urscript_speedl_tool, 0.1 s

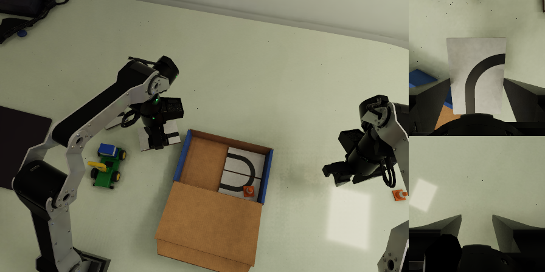R 354 664 123, 5 96 -29, -99 0 -16, 44. L -134 684 265, -1 99 -10, -24 9 97, 72. Camera 771, -1 94 35, 100 1 0

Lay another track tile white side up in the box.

speedl(in_tool([0.018, -0.070, 0.001, 0.00, -0.03, 0.08]), a=5) # right
rq_move(123) # right
speedl(in_tool([-0.054, -0.050, 0.002, 0.04, 0.02, 0.21]), a=5) # left
rq_move(95) # left
